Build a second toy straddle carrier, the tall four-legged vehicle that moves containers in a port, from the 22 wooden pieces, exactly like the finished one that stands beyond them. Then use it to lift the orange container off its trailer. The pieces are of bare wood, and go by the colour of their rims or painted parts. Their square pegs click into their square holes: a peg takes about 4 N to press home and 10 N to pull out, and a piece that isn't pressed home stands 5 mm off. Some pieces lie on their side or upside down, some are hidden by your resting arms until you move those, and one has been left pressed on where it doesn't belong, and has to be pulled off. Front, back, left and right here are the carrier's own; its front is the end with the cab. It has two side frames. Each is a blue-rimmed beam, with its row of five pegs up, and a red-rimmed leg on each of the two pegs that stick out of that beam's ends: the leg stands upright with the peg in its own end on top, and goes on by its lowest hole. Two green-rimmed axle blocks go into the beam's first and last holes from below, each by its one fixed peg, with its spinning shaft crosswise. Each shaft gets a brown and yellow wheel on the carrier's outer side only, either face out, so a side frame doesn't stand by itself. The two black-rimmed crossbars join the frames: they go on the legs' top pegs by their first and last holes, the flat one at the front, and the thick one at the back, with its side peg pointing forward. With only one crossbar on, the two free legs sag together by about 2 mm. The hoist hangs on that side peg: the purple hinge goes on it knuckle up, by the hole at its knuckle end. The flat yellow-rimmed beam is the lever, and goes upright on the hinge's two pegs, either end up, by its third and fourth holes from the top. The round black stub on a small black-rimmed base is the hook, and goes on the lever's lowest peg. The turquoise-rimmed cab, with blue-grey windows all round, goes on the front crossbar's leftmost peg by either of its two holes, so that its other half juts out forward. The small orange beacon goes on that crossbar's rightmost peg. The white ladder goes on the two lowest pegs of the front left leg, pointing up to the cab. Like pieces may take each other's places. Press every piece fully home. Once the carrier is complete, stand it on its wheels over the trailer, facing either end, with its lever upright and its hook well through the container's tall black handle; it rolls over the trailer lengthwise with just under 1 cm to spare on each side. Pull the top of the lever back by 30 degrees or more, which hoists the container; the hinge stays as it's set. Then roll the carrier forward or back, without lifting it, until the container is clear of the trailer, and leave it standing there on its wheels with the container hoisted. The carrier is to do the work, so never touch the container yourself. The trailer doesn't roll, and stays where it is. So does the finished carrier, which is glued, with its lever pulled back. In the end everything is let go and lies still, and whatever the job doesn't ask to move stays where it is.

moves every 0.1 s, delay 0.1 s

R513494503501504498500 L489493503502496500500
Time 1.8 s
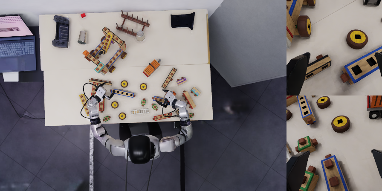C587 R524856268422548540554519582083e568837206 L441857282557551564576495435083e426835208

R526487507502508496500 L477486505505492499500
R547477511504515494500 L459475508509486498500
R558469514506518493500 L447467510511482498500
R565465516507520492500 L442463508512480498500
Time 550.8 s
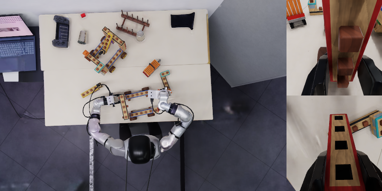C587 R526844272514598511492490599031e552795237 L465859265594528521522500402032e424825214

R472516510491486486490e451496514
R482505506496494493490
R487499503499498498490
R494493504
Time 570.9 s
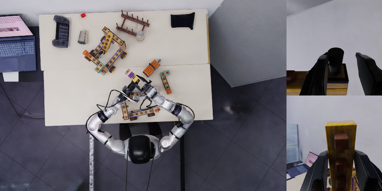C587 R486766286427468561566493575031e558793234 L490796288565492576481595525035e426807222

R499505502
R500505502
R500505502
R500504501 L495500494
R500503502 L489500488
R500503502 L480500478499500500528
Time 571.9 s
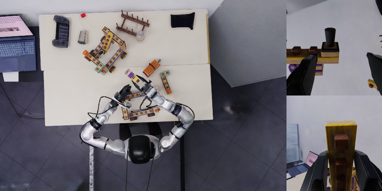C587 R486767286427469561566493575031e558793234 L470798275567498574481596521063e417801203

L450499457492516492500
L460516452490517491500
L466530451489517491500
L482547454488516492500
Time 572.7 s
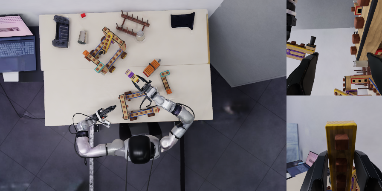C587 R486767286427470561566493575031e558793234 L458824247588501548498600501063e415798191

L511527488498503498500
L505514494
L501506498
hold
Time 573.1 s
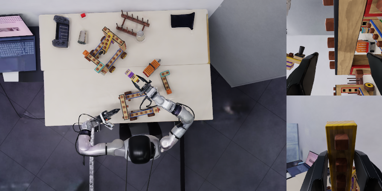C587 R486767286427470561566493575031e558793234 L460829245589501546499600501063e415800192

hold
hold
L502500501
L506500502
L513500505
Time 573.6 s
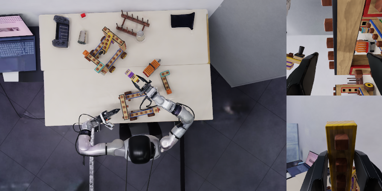C587 R486767286427470561566493575031e558793234 L462829245589501546499600500063e415800192

L518500509
L519499510
L518497510
L513496509
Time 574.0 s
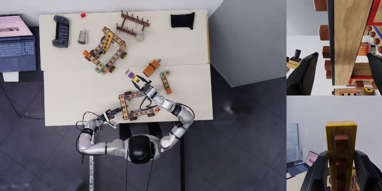C587 R486767286427470561566493575031e558793234 L468830248589501546499600500063e415802194

L510496507
L505497504500499499460
L503497502501499499460
L501497502501499499460
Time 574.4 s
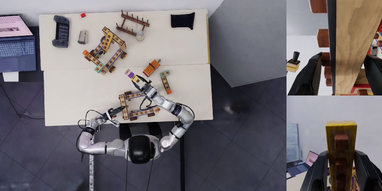C587 R486767286427470561566493575031e558793234 L470829249588499547501600500043e415803195

L500500501500500500460
L500500501500500500460
L500500501500500500460
hold
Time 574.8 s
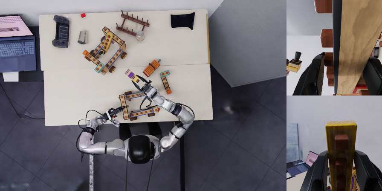C587 R486767286427470561566493575031e559793234 L470829249589499546501600500043e415803195

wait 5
R501512493499494497490
R501524486498489495490
R500541473497479493490
R498550463496472492490
R499555459496469491490
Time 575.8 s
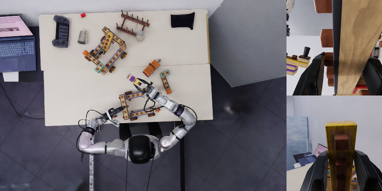C587 R488784278412480543545493589031e564798230 L470829249589499546501600500043e415803195

R499554457497468490490
R500555457497468490490e508521494
R501556458496469490490e504522498
R503556460496469490490
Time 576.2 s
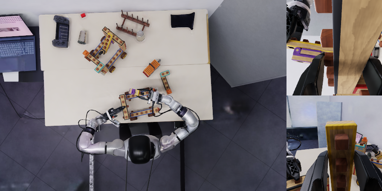C587 R489805264401493508508496600031e567804228 L470829249589499546501600500043e415803195

R503553459497469490490
R500546467497475492490
R496535475498482494490
R492518485499490497490
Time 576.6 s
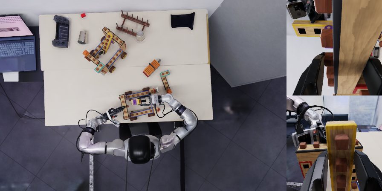C587 R488818255402502483483499598031e566809229 L470829249589499546501600500043e415803195

R491508491499495499490
R494502495
R496500497
R498500497
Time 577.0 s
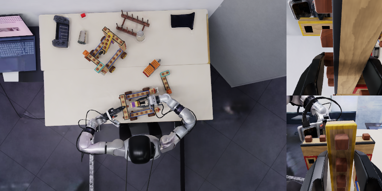C587 R487821253402503479479500598031e565811230 L470829249589499546501600500043e415803195

R498499497
R498499497
R498499497
R498499498
R499499498
hold
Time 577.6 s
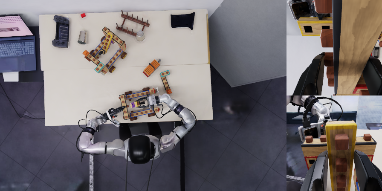C587 R486821252402503478478500598031e565811230 L470829249589499546501600500043e415803195

hold
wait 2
R499499500
R498498498500501500490
R497498498
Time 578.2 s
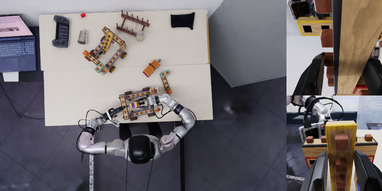C587 R486820252402503478478500598031e564811230 L470829249589499546501600500043e415803195

R496499498
R497499500
hold
R498500499
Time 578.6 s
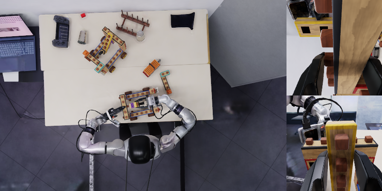C587 R485820252402503479479500598031e564811230 L470829249589499546501600500043e415803195

R497500499
R497500498
R497500499
R497501499
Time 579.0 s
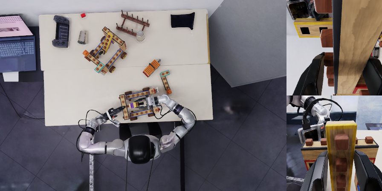C587 R484820251402503479479501598031e564811231 L470829249589499546501600500043e415803195

R498501499
R497501499
R496501499
R495500498
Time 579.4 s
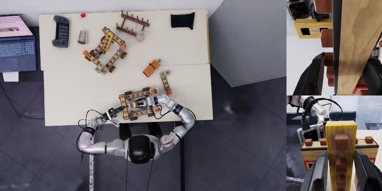C587 R484820252402503479479501598031e564811231 L470829249589499546501600500043e415803195

R496499498
R497499498
R498500498
R498500498
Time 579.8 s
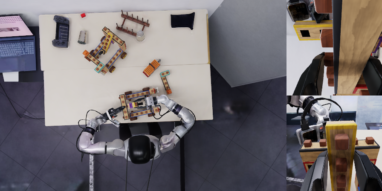C587 R483820251402503479479501598031e563811231 L470829249589499546501600500043e415803195

R499499498
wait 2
R497499498 L502500499
R495498496 L503499499
R494498496500499501490 L503499499
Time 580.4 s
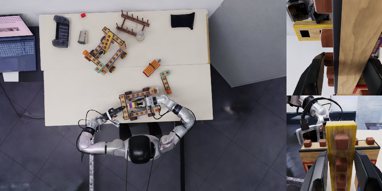C587 R482820251402503480480500598031e563811231 L470829249589499547501600500043e415803195

R493498495 L504499499500501499490
R495498496 L503499499
R497498497 L503499499
R497498496 L503499499
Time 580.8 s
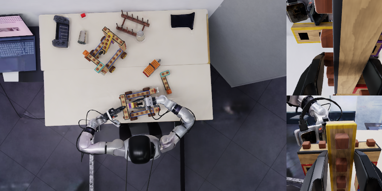C587 R481820251402503480480500598031e563811232 L470829249588499547501600500043e415803195

R497498496 L503499499
R499499498 L501500499
R501500499 L499500500500500500490
R504500501500499500490 L498500500
R507500501 L498501500
R506500501
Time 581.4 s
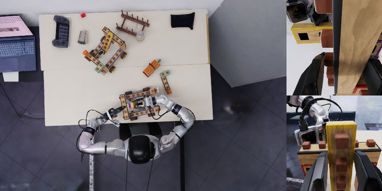C587 R482820251402503479479500598031e563811232 L471829249589499546501600500043e415803195

R506500501
R504500501 L498500500
R504500501 L498500500
R504500501 L498500500
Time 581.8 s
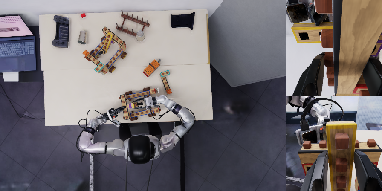C587 R482820251402503479479500598031e563811232 L471829249589499546501600500043e415803195

R504500501 L498500500
R503500502 L498500501
R503500502 L498501501
R503500502 L498501501
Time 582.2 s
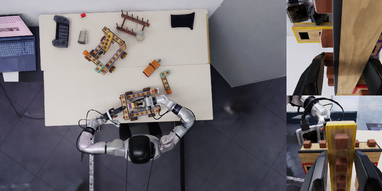C587 R482820251402503478478500598031e563811232 L471829249589499545501600500043e415803195

R503500502 L498500501
R503500502 L498500501
R503500502 L498500501
R503500502 L498500501
R503500502499502500522 L498501501500499501521
R503500502499502500522 L498500501500499501521
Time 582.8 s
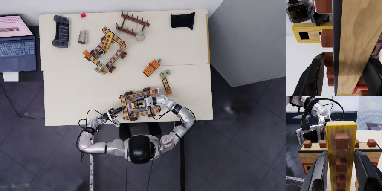C587 R483820251402503478478500598042e563811231 L470829249588499547500600500052e415803195

R502499503500501500517 L499500501500499501517
R499501501 L503500499
L503501498
L503500498
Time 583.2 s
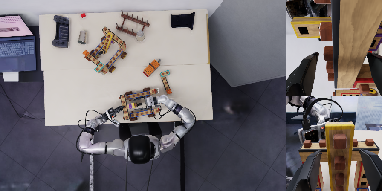C587 R483820251402503479479500598051e564811231 L469829250588500548500600500062e415803195

L502500499
R507500501 L495500496
R515500503 L488500493
R526499506501501499500 L480501490
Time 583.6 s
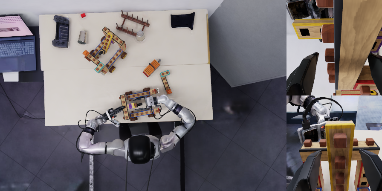C587 R486820252402504479479500598051e565810230 L468828248588499547501600500062e415801194

R533498509 L476502489
R526496513512504491500 L480503490
R516496517522507483500 L485502492
R509497518529509476500 L491502495
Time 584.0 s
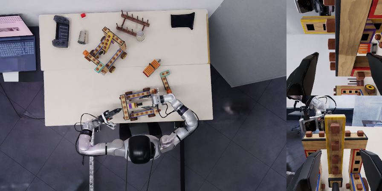C587 R494818257403519486483485598051e568804226 L462828245588499547501600501062e415800192

R508500519530510474500 L495502498
R510500520530509473500 L497502499
R511500521529508473500 L498502499
R513498521528507472500 L498502499
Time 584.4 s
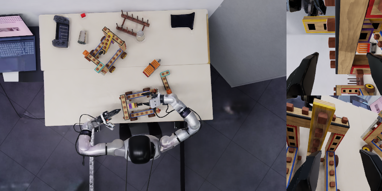C587 R497816262413549507482456588051e568795225 L461828245589499546501600500062e415799192

R515497522528506471500 L498502500
R517495522527504470500 L498501500
R518494522526503468500
R520496521524500467500
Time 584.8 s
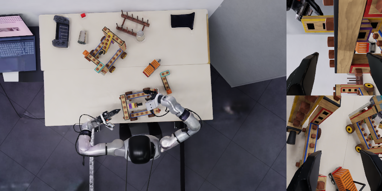C587 R500813268431568527468438572051e566790225 L461829245588500547500600500062e415799192

R522498521523498467500
R523502520520493468500
R524504520519489468500e492499508
R526509517515483468500e495503507
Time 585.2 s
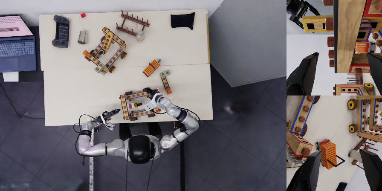C587 R506812273456580541438440551051e563786227 L461829245588500547500600500062e415799191

R527511515514479469500
R531517512510474472500
R534526510506471474500
R540532507502468476500
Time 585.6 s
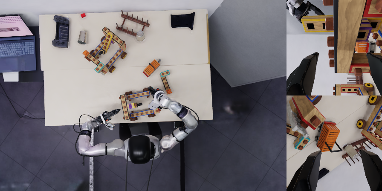C587 R516819277472587540408463516051e562789229 L461829245588500547500600500062e415799191

R544533506500466477500
R554532504497467476500
R562532503496468475500
R558537504496475478500
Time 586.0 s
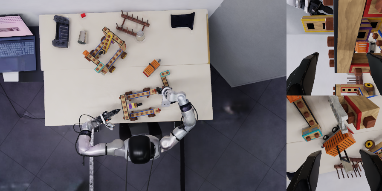C587 R531830279480593529404487476051e560792232 L461829245588500547500600500062e415799191

R551543503495481481500
R537555507497491485500
R521565511499495489500
R504562512501498495500
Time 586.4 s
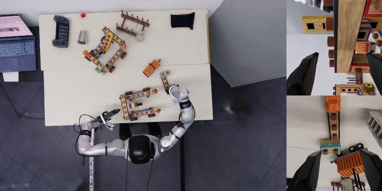C587 R541847280488597522406497465051e558797235 L461829245588500547500600500062e415799191

R499553513503500497500
R500539510503500497500
R502529508502501497500
R505515505501501497500
